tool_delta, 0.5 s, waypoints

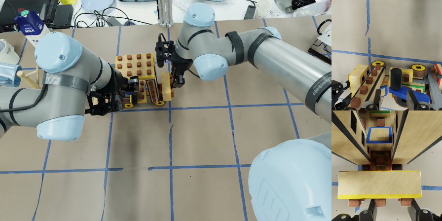R -7 698 447, -25 97 -2, -6 0 100, 46. L -147 583 335, 21 94 26, -97 23 -5, 39. Camera 802, -5 91 42, 100 5 0

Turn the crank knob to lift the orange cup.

R500500500500500500460 L495496482500499500500
